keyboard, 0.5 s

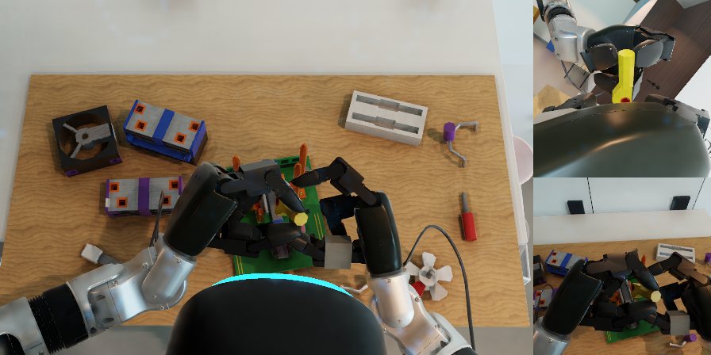R 22 682 250, -98 -18 11, 20 -60 78, 48, tips -31 54 137, -32 110 128, -56 40 57. L 24 644 225, 98 17 -8, 18 -65 74, 12, tips -1 74 129, 3 92 132, 43 42 57. Camera 859, -1 92 38, 100 1 0

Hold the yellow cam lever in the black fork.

R> a6 r1 w1 x40 thumb 1 13 -2 index 3 -9 -1 L> x12
